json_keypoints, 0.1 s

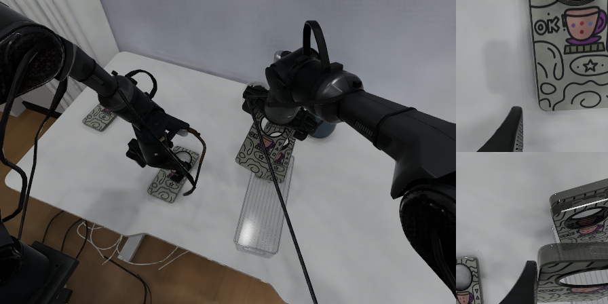R 410 -2 245, 37 10 -92, -15 -97 -17, 80. L 294 229 87, -1 4 -100, -14 -99 -4, 97. Camera 19 -41 713, 51 19 -84, 34 -94 0
{"right": {"points": [365.0, -14.9, 355.2, 417.4, 46.1, 253.1, 402.4, -50.9, 236.1]}, "left": {"points": [295.4, 224.3, 207.3, 286.0, 171.3, 85.1, 301.9, 287.1, 89.6]}}

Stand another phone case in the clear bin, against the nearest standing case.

{"right": {"points": [359.7, -23.2, 349.4, 418.1, 25.5, 246.6, 421.8, -62.9, 244.9]}, "left": {"points": [298.9, 234.7, 182.0, 289.7, 176.3, 62.1, 295.2, 294.2, 62.3]}}
